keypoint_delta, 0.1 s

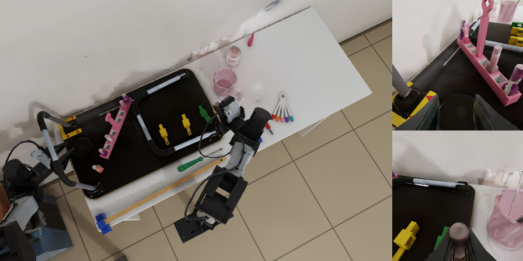R 78 1113 389, -60 33 73, 77 0 64, 14. L -458 1150 245, 59 26 76, 79 0 -62, 36. Camera 1249, 0 97 26, 100 0 0

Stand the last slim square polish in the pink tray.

R467496486496495495471495480 L500500500504500497496500503
